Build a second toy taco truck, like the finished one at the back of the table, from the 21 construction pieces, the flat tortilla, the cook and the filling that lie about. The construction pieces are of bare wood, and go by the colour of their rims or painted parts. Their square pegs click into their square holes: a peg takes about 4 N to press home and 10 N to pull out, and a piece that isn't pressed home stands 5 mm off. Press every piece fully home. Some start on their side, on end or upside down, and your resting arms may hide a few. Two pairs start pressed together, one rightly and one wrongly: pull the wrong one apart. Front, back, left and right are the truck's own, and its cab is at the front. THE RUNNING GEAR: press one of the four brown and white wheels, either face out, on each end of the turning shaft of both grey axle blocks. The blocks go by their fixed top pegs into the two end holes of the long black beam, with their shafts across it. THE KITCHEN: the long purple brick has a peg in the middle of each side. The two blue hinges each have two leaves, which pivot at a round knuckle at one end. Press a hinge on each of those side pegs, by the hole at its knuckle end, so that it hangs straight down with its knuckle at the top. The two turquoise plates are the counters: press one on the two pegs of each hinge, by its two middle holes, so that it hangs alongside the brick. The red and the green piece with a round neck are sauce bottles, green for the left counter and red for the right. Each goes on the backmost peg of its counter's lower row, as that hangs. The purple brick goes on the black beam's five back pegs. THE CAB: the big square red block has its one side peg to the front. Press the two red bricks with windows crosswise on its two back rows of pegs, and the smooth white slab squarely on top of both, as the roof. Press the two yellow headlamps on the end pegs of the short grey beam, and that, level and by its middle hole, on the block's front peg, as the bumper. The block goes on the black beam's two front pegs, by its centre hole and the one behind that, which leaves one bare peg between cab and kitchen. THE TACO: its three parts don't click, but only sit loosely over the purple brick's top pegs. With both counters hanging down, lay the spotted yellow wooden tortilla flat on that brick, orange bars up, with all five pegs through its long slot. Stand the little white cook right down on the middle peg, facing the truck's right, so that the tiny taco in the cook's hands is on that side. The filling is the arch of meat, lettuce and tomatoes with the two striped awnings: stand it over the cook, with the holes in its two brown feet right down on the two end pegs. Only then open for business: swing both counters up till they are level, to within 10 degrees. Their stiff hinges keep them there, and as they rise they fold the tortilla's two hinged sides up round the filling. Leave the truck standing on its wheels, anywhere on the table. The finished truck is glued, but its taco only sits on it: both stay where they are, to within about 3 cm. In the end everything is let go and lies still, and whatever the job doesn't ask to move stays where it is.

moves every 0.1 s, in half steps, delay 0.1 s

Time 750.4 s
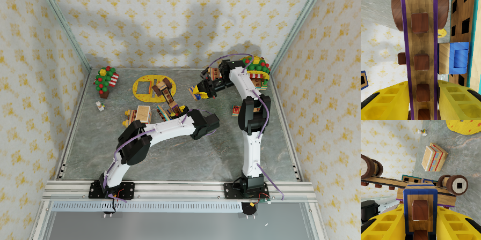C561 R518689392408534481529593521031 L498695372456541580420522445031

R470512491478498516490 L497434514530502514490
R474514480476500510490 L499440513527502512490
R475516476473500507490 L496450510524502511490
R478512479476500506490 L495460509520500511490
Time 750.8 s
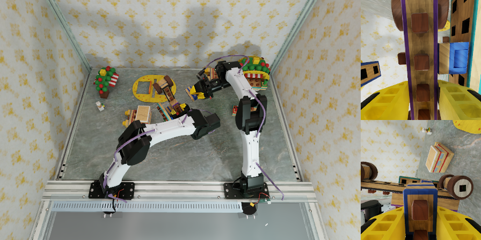C561 R515691391407529478526595518031 L498691373456534583418523447031

R478496483486500508490 L494468507517500508490
R479492485491502508490 L495474504511500506490
R476492484491502510490 L496484502508500503490
R474488485493500509490 L496492502
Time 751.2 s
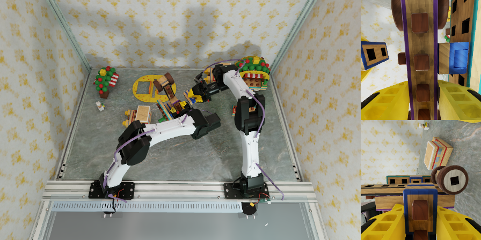C561 R513694389407529477527596512031 L498688374455527585417524449031

R477484488496500510490 L497496499
R485484489496500510490
R489486489493502509490
R492484492493500509490
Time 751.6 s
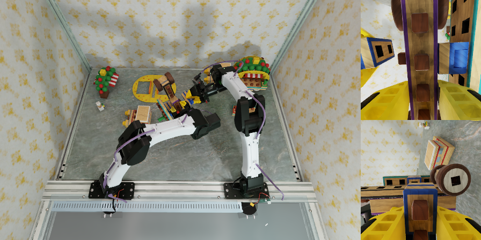C561 R511694389407529477527596512031 L498687374455525586417524449031

R492484491493500509490
R492484491495500509490
R492486492495500509490
R495490493496500506490
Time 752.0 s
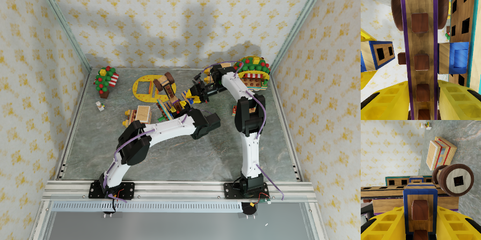C561 R510693388406527477525596511031 L498687374455525586417524449031

R497494497
hold
hold
hold
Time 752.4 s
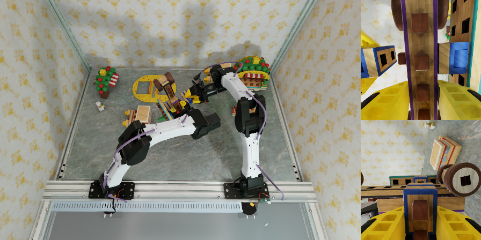C561 R510692388406524477522597509031 L498687374455525586417524449031

hold
hold
hold
hold
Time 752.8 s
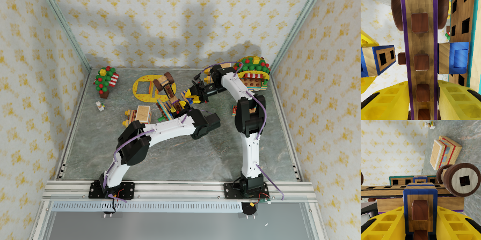C561 R510692388406524477522597510031 L498687374455525586417524449031

hold
R496504495501496502490
R492506492500492504490
R492504492500492504490
R489508494495494504490
R486524493489498500490
R486532493488498498490
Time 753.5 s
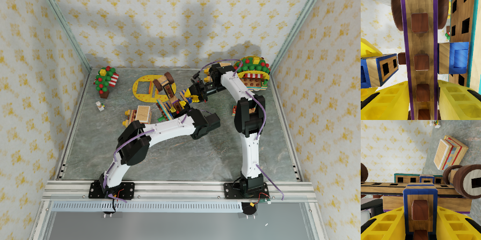C561 R508689386406523475520597515031 L498687374455525586417524449031

R488532497488500498490
R493518503
R498512505
R500506504
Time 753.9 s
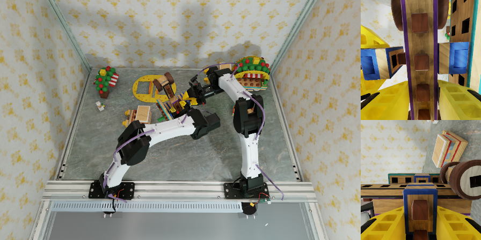C561 R507692385406522473520597510031 L498687374455526586417524449031

R500504504
R501504502
R501504502
R501504502
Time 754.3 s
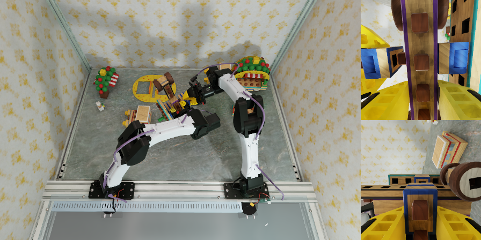C561 R507692385406522474520597510031 L498687374455526586417524449031

R501504502
R501504502
R501506502
R501506502
R501504502
R501504502
R501504502
R501504502
R501504502
R500504500
R500508500
R501510502
R501510502
R501510502
R500510500
R498510501
R498508501
R501508502
R501508502
R500508500
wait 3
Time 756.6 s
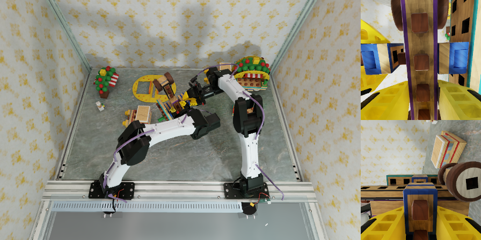C561 R507694385406522473520598509031 L498687374455526586417524449031

hold
R500498500497500499490 L500500500499500503490
R500498500495500498490 L500500500498500505490
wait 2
R500492500
R500490500 L503500503
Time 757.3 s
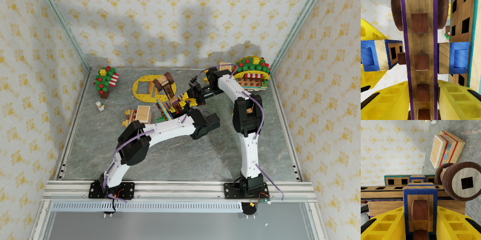C561 R506695386406522473520598508031 L497687374455526585417522449031

R500492500 L503500503
R501494497 L503500503
L503502503
L503504503
